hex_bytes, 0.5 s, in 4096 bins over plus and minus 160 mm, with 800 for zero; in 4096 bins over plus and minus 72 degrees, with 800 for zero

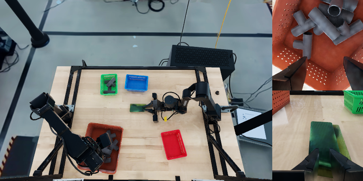R 53 1005 349, -96 28 2, 2 -1 100, 13. L -203 886 105, 12 98 17, -90 18 -40, 45. Camera 1031, 0 90 43, 100 0 0

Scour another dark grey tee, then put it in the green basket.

806801805800800800D91B5E93F76C7F57EDA7E6CE
